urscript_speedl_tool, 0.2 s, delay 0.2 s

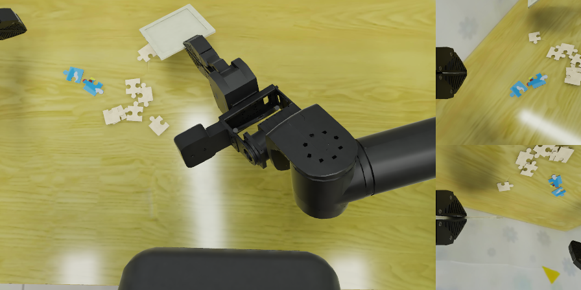R -54 711 299, -48 50 72, -21 -86 47, 4. L -369 717 342, 31 87 39, -78 47 -43, 0. Camera 857, -2 99 17, 100 2 0

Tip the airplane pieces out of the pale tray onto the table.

speedl(in_tool([-0.017, -0.006, 0.009, 0.03, -0.01, -0.16]), a=5) # right
rq_move(255) # right
speedl(in_tool([0.000, -0.002, 0.000, 0.00, 0.00, 0.00]), a=5) # left
rq_move(255) # left
